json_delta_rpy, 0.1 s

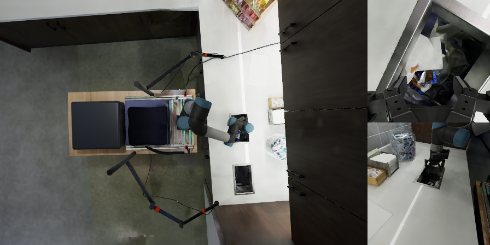R 490 -40 46, -1 0 -100, 85 53 -1, 66. Camera -7 65 1994, 0 -3 -100, 100 -1 0

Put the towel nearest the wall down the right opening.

{"arm": {"position": {"x": 0.0, "y": 0.3, "z": 0.4}}}
